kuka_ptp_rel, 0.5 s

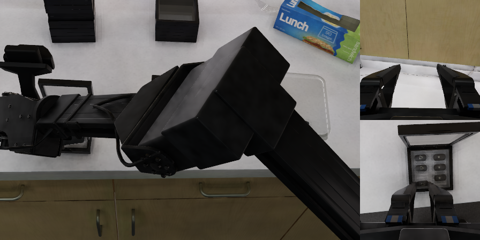R joints 51 58 -20 -35 47 85, 424 75 34, 43 -15 -89, -24 -97 5, 20. L joints 5 -57 66 1 -16 0, 292 313 487, 99 7 10, 7 -100 -2, 65. Camera 1 0 701, 53 -19 -83, -21 -97 9

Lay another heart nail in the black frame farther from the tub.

R: PTP_REL {A1 0.03, A2 0.15, A3 -0.14, A4 0.01, A5 0.00, A6 0.02}
R: GRIP(15.2)
